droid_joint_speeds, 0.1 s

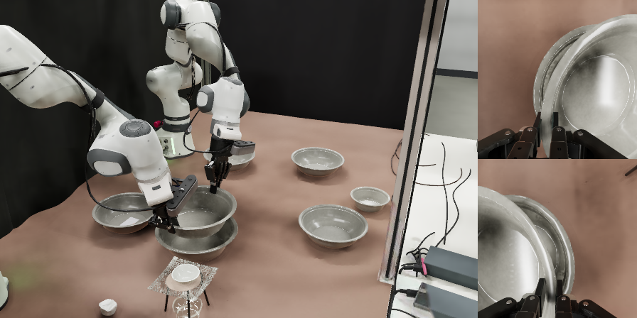R joints 34 1 4 -143 28 155 18, 397 -191 141, 4 30 -95, -10 -95 -30, 15. L joints -28 20 -19 -118 -15 147 -27, 416 40 146, -5 -31 -95, -11 -94 32, 14. Camera 984 -1109 860, -35 83 -43, 92 39 0

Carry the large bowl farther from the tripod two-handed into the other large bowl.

[0.01, 0.18, 0.02, 0.01, 0.17, 0.16, -0.17, 1.00, -0.01, 0.14, 0.01, -0.01, 0.01, 0.15, 0.03, 1.00]
